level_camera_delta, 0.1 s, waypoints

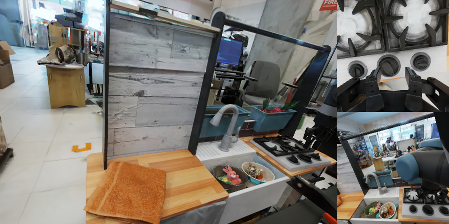R 698 313 625, 0 100 0, 98 0 20, 44. Camera 504, 6 37 93, 99 -15 0

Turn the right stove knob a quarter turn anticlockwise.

R538511510499543499501
